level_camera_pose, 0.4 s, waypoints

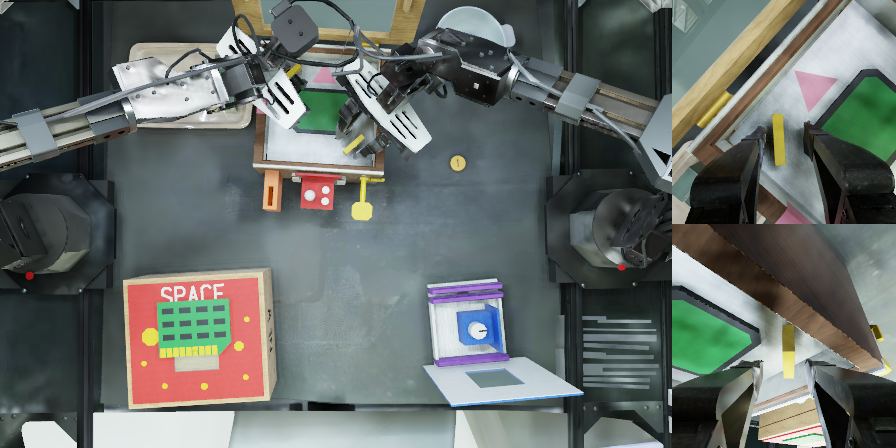R 34 756 141, -41 84 -35, 64 0 -77, 30. L -53 762 248, 39 85 35, 66 1 -75, 27. Camera 886, 2 100 3, 100 -2 0
R508689285459584465564500423030 L487691312539585535566501425027

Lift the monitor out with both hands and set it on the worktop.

R509690285460585465565499424026 L487690313540584536566500425023
